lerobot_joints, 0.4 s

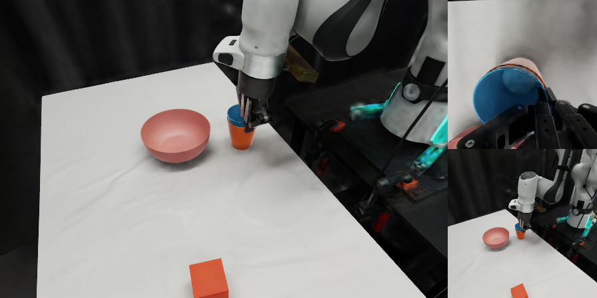R joints -7 6 -7 -153 -23 161 7, 403 -107 85, 0 -13 -99, -4 99 -13, 5. Camera 659 377 522, -27 -68 -68, -93 37 0
{"j1.pos": -7.2, "j2.pos": 6.3, "j3.pos": -7.0, "j4.pos": -153.3, "j5.pos": -23.4, "j6.pos": 161.3, "j7.pos": 7.1, "grip.pos": 6}

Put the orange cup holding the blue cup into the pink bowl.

{"j1.pos": -7.1, "j2.pos": -4.0, "j3.pos": -5.6, "j4.pos": -153.7, "j5.pos": -18.2, "j6.pos": 151.5, "j7.pos": 2.4, "grip.pos": 1}
